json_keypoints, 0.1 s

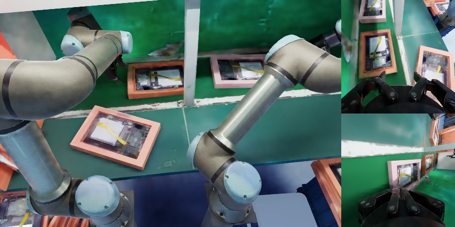R 623 -650 119, 19 65 -74, 12 73 67, 3. L 534 163 174, -6 -34 -94, -98 17 0, 87. Camera -260 25 942, 59 -6 -80, -10 -100 0
{"right": {"points": [600.2, -727.7, 207.1, 622.1, -658.2, 111.1, 624.8, -641.4, 126.7]}, "left": {"points": [541.8, 204.1, 287.0, 481.7, 172.8, 174.4, 587.2, 154.1, 174.2]}}

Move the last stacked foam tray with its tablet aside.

{"right": {"points": [598.9, -733.8, 211.6, 620.6, -663.2, 116.5, 623.0, -648.6, 130.0]}, "left": {"points": [541.9, 203.9, 287.1, 481.6, 172.8, 174.4, 587.5, 154.0, 174.3]}}
